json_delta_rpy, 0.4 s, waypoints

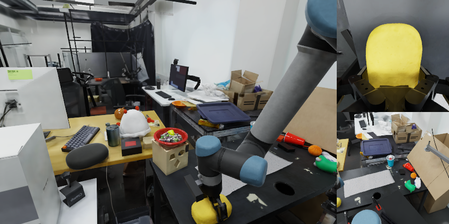R 481 176 33, -7 -16 -98, 93 -38 -1, 85. Camera 253 596 579, 71 -61 -34, -65 -76 1

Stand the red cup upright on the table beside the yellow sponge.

{"arm": {"position": {"x": -0.2, "y": -4.7, "z": 47.3}, "rotation": {"roll": 0.0, "pitch": 0.0, "yaw": -0.3}}}
